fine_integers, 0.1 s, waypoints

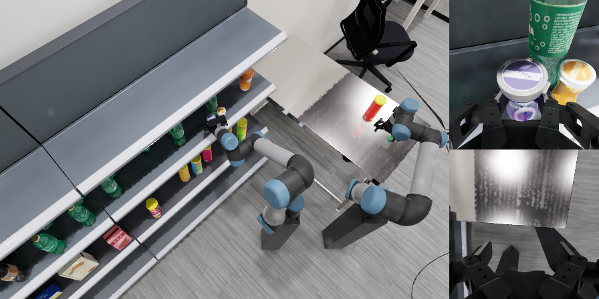R 326 -254 573, 1 -1 -100, -67 -74 0, 85. L 423 676 571, 75 34 -57, 42 -91 0, 41. Camera -520 608 2080, 46 0 -89, -1 -100 0
32559,-25410,57290,29232,-11240,212,8498,42313,67574,57112,-25593,-5619,-13436,4056

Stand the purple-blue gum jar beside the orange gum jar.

32557,-25410,57285,29232,-11240,210,8500,43932,69155,54312,-25741,-5340,-13473,81
